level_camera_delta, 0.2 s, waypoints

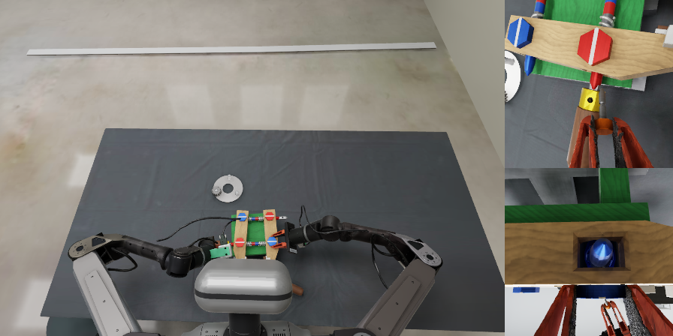R 65 1071 296, -77 64 -2, 2 0 -100, 32. L -133 1041 259, 40 84 37, 18 33 -93, 12. Camera 1212, -1 87 50, 100 2 0

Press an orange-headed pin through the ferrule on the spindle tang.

R500500500500500500468 L506497505501501500488
